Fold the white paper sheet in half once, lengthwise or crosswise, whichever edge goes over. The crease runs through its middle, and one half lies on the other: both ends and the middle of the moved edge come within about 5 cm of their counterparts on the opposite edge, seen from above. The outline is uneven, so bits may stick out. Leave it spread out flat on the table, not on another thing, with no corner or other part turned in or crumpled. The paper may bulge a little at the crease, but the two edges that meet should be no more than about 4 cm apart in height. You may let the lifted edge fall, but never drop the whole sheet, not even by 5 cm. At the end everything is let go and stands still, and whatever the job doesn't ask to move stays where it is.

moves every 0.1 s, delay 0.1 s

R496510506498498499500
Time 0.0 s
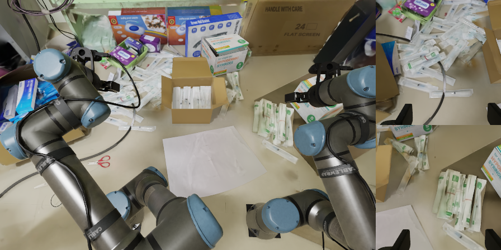C561 R605668370500588547600501499088 L426663378502587549600501494088

R485539520494494498500
R471580534488488496500
R459620538483483495500
R456647527480479494500
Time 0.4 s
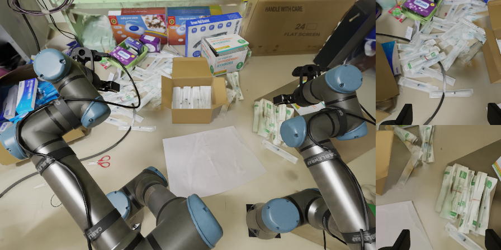C561 R598686378499592539600498509088 L426663378502587549600501494088

R471601512486486496500
R476603496486485496500
R479609482484484496500
R483598482486485496500
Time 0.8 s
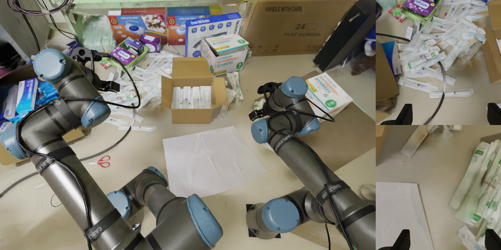C561 R587727382498598519595496530088 L426663378502587549600501494088

R490578475488488497500
R494565473490489498500
R494566470489490498500
R498528486495495500500
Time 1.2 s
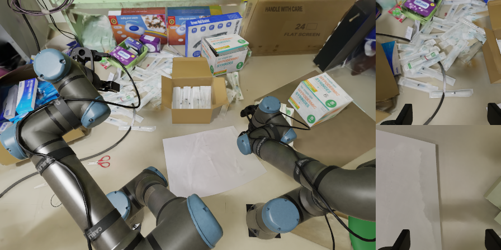C561 R583759373500600503589499546088 L426663378502587549600501494088

R499507496
hold
hold
hold
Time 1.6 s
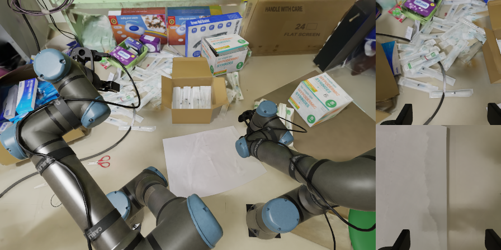C561 R582763370500600500587500548088 L426663378502587549600501494088

R500501499500500500460
R499502499500500500460
R499503499500500500460
R499503500500500500471
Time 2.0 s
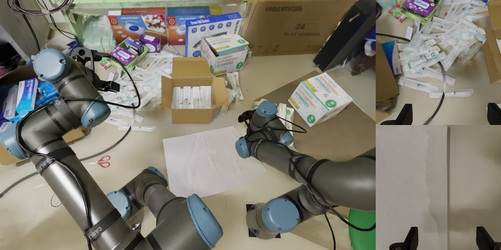C561 R582764370500600500587500548064 L426663378502587549600501494088

R500502500500500500486
R499502500
R499502499
R499503499
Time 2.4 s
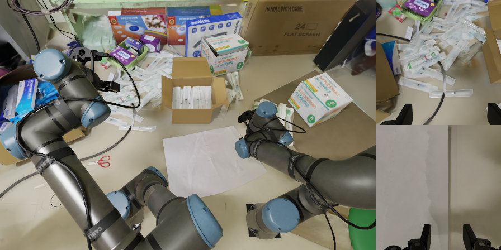C561 R582764370500600500587500548042 L426663378502587549600501494088

R499503499
R499503500
R499502500
hold
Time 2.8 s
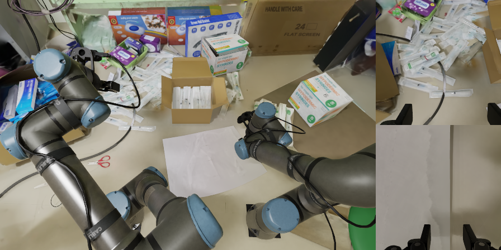C561 R582765370500600500587500548042 L426663378502587549600501494088

R500501500
R500502500
R500502500
R500502500
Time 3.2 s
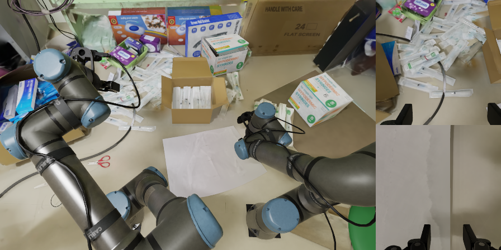C561 R582766370500600500587500548042 L426663378502587549600501494088

hold
R500502500
hold
R500502500
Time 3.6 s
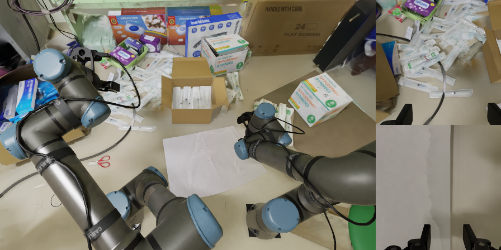C561 R582766370500600500587500548042 L426663378502587549600501494088

R500502500
R500502500
R500502500
R500500500
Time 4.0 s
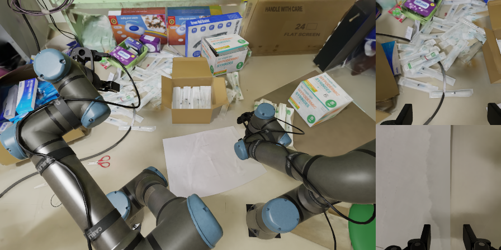C561 R581767370500600500587500548042 L426663378502587549600501494088

hold
R500499500
R500498500
R500497500
R500497500
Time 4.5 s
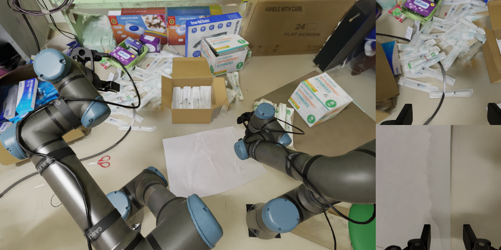C561 R582767370500600500587500548042 L426664378502587549600501494088

R500498501
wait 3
R500500501
R500501501
R500502500
R500502500
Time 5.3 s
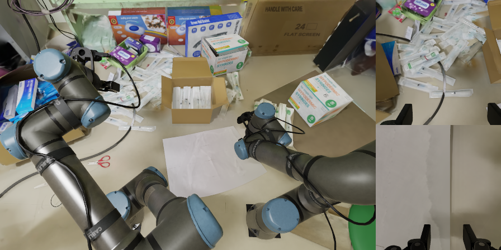C561 R582767370500600500587500548042 L426664378502587549600501494088

R500502500
R500503499
R500503499
R500503499
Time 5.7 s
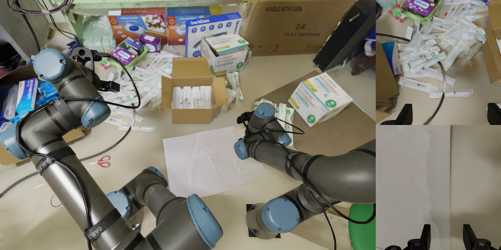C561 R581767370500600500587500548042 L426664378502587549600501494088

R500500500
hold
hold
hold
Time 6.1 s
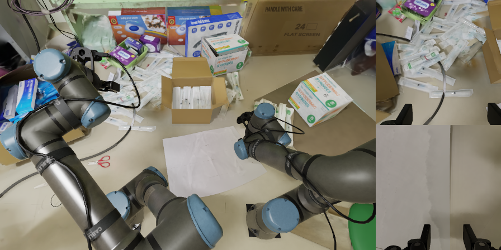C561 R581767370500600500587500548042 L426664378502587549600501494088

hold
R500500500500500500460
R500500500500500500460
R501500500500500500460
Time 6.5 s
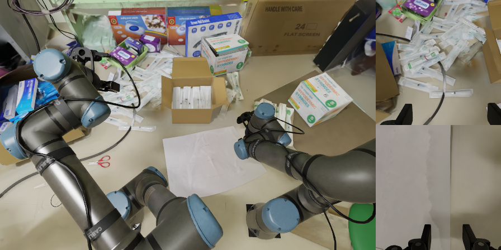C561 R581767371500600500587500548033 L426664378502587549600501494088

R501500499500500500474
R501500499500500500489
R500500499500500500492
R500500500500500500492
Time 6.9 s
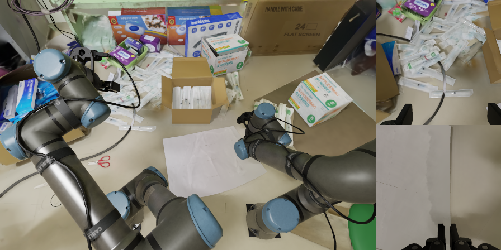C561 R581767371500600500587500548008 L426664378502587549600501494088

R500500500500500500492
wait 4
R500493500499500499492
R500487499498500498492
R497471500496501497492
R494462500494502497492
R487450499493503496492
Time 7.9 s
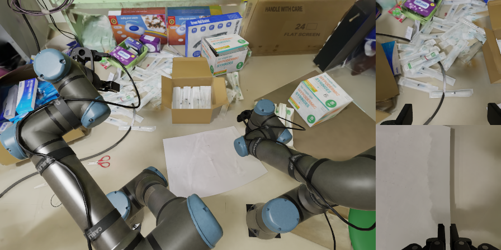C561 R581761370502600496588500548008 L426664378502587549600501494088

R483447497492503496492
R475446495492504496492
R472449494492506496492
R466454492493507497492
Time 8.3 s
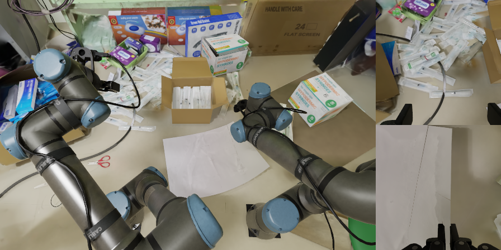C561 R575742368507599485590500544008 L426664378502587549600501494088

R464458492494508497492
R476475495497505499492
R489489499
hold
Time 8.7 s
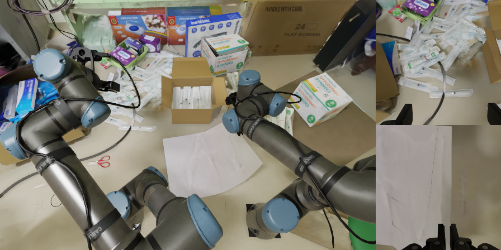C561 R564729366509597479593500537008 L426664378502587549600501494088

hold
hold
R480488497498503500492
R461475493496507500492
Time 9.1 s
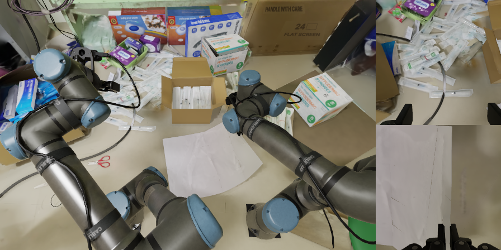C561 R564729366508597478593500536008 L426664378502587549600501494088

R460476492496507501492
R475487494498505501492
R485496496499503501492
R484495496500504501492
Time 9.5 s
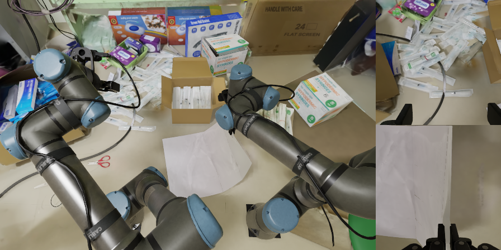C561 R552722364506596474596502529008 L426664378502587549600501494088

R484495496499504501492
R484494496499503501492
R484494497499503501492
R487495497
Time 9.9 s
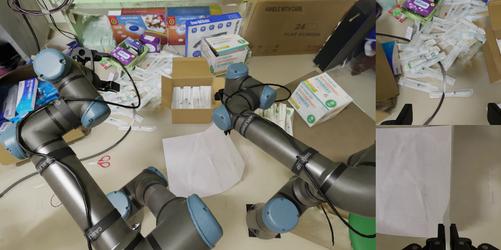C561 R547720362503596473597504525008 L426663378502587549600501494088

R487497497500503501492
R485498497500503502492
R483498496500504502492
R484498495499503502492
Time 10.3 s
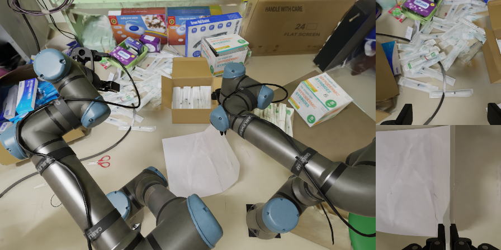C561 R541719361500596473598505521008 L426663378502587549600501494088

R484499495499503501492
R483499496500503502492
R483498497500503502492
R487498497500503502492
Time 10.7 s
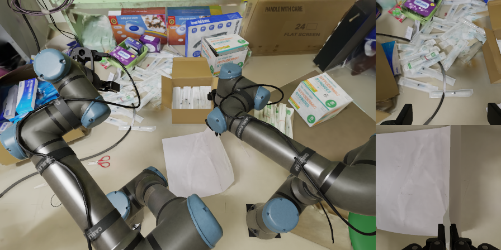C561 R536719360497596472598508517008 L426663378502587549600501494088

R487500497500503501492
R485502497501503502492
R483503496500503502492
R484503495500503502492
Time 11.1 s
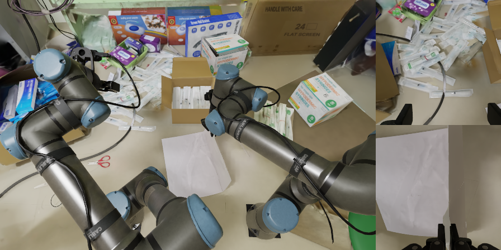C561 R530719359494596473599510514008 L426663378502587549600501494088

R484502495500503502492
R484502496501503502492
R484502496501503502492
R487502496
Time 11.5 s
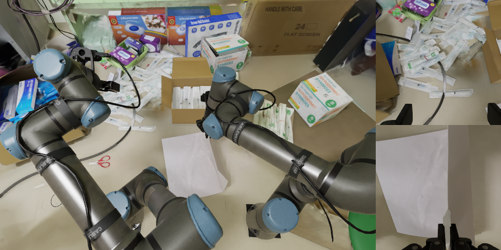C561 R524719357491596474599512510008 L426663378502587549600501494088

R487503496500502502492
R486505496500502502492
R485507496501503502492
R485507496501503502492
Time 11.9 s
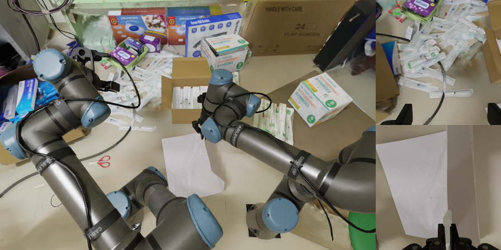C561 R519721356487596475599515507008 L426663378502587549600501494088

R485506496501503502492
R484506496501503502492
R485507496501503502492
R488506497
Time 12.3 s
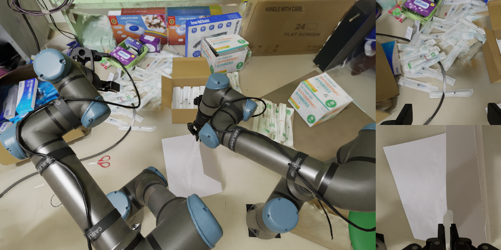C561 R514723355484596477598517503008 L426663378502587549600501494088

R489507497501502501492
R488508496501502501492
R487510496502502502492
R486510496
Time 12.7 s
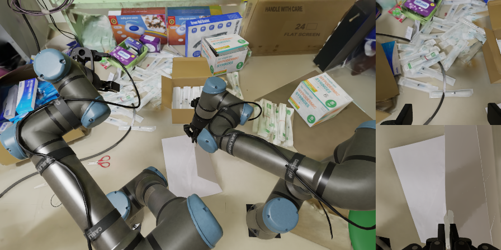C561 R509725354481596479598519501008 L426663378502587549600501494088

R486511496501502501492
R487511497501502501492
R487511497502503502492
R489508497
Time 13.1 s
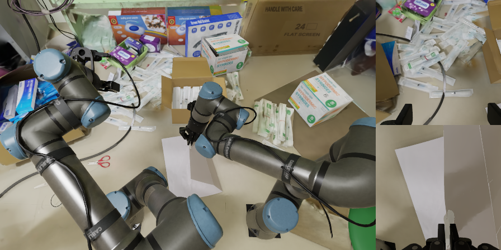C561 R504729353479596481598521499008 L426663378502587549600501494088

R490509497
R491511497501501500492
R490514497502502501492
R489513497502502501492
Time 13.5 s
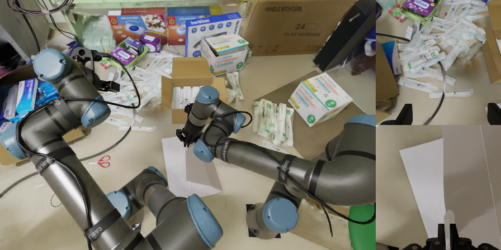C561 R501732352477596483597523498008 L426663378502587549600501494088

R489513497502501501492
R489513497502501500492
R490514497502501501492
R491511498
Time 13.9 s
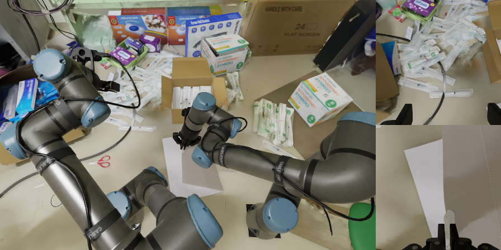C561 R496736351476596486597524497008 L426663378502587549600501494088

R493512498502501500492
R493513498
R493516497502502500492
R492515498502501500492
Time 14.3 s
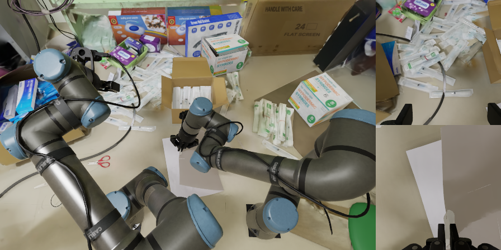C561 R494741350475596489597525496008 L426663378502587549600501494088

R493515497
R492515498502501500492
R493516498
R494513498502501500492
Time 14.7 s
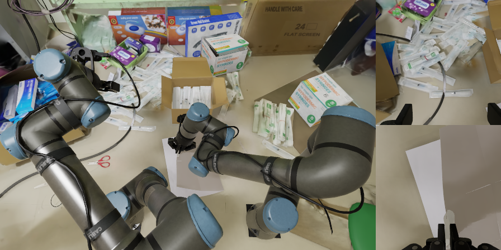C561 R491746350475596491597525495008 L426663378502587549600501494088

R496512498
R497511498502500499492
R497512499
R498511499502500500492
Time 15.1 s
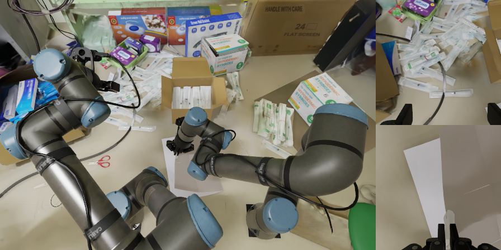C561 R489750349475597493597525495008 L426663378502587549600501494088

R498510499
R498509499
R498508499501501499492
R499507499
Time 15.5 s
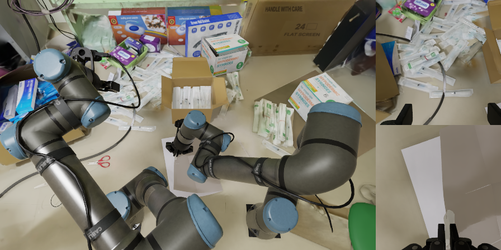C561 R488753349475597495597525495008 L426663378502587549600501494088

R499507499
R499506500
R499506500
R499505499
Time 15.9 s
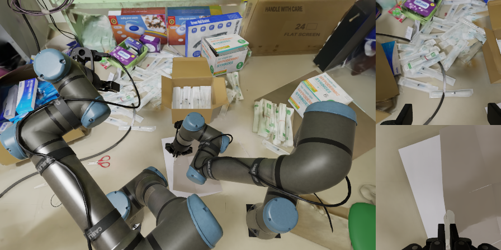C561 R488755349475597496597525495008 L426663378502587549600501494088

R499505499501500500492
R499504499
R500504500
R500504500
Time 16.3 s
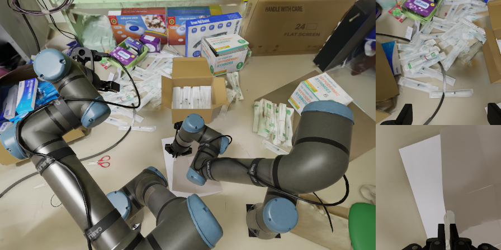C561 R487757349475597497597525495008 L426663378502587549600501494088

R500504499
R500504499
R500504499
R500504500501500500492
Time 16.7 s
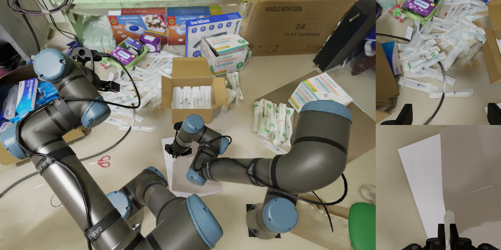C561 R487758349475597497597525495008 L426663378502587549600501494088

R500503500
R500503499
R499503499
R499504499
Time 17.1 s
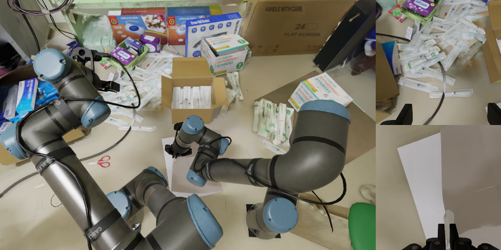C561 R487759349475597497597525495008 L426663378502587549600501494088

R499503500
hold
hold
hold
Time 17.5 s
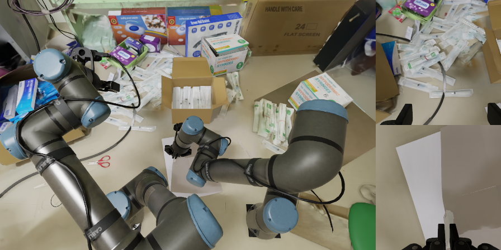C561 R487759349475597497597525495008 L426663378502587549600501494088

hold
R500500500501500500540
R500499500501500500540
R500497499500500500540
R500495500500500500540
